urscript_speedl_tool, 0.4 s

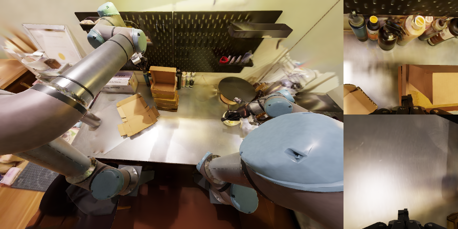R 348 609 304, -59 81 3, -80 -59 13, 0. L -196 424 594, 24 97 8, 96 -23 -14, 0. Camera 748, -2 87 50, 100 2 0

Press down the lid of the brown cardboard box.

speedl(in_tool([0.000, 0.000, 0.000, 0.00, 0.00, 0.00]), a=5) # right
rq_move(255) # right
speedl(in_tool([0.120, 0.161, 0.024, 0.49, -0.24, -0.01]), a=5) # left
rq_move(255) # left
